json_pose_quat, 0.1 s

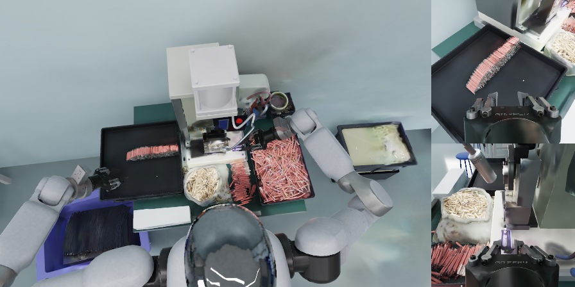R 450 -124 109, -1 79 -61, 100 1 0, 25. L 371 353 167, 39 -47 -79, -76 -65 0, 39. Camera -6 12 1288, 38 -3 -92, -11 -99 -2
{"right": {"position": [0.450, -0.124, 0.109], "rotation": [0.313, -0.631, -0.639, -0.309], "gripper": 0.025}, "left": {"position": [0.371, 0.353, 0.167], "rotation": [0.136, 0.860, -0.396, 0.292], "gripper": 0.039}}

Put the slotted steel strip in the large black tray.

{"right": {"position": [0.440, -0.127, 0.111], "rotation": [0.308, -0.641, -0.629, -0.316], "gripper": 0.000}, "left": {"rotation": [0.137, 0.860, -0.396, 0.292], "gripper": 0.040}}
